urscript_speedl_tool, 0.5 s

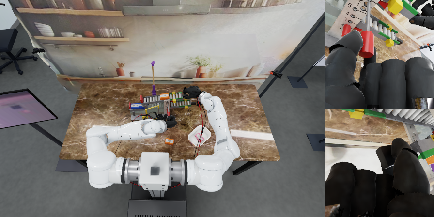R 164 1051 757, -84 54 -4, 5 0 -100, 10, tips 17 -133 202, 20 -152 185, -24 -127 100, -12 -128 91, 9 -120 81. L 47 1092 612, -13 43 89, 97 26 2, 15, tips -17 130 201, -10 147 189, -28 125 101, -16 123 93, 2 118 87. Camera 1264, 0 85 53, 100 0 0

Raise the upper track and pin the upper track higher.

speedl(in_tool([-0.041, 0.002, -0.014, 0.01, 0.16, -0.01]), a=5) # right
rq_move(255) # right
set_thumb([0.000, 0.000, 0.000]) # right
set_index([0.000, 0.000, 0.000]) # right
set_middle([0.000, 0.000, 0.000]) # right
set_ring([0.000, 0.000, 0.000]) # right
set_little([0.000, 0.000, 0.000]) # right
speedl(in_tool([0.021, -0.009, -0.010, 0.00, 0.00, 0.00]), a=5) # left
rq_move(255) # left
set_thumb([0.000, 0.000, 0.000]) # left
set_index([0.000, 0.000, 0.000]) # left
set_middle([0.000, 0.000, 0.000]) # left
set_ring([0.000, 0.000, 0.000]) # left
set_little([0.000, 0.000, 0.000]) # left
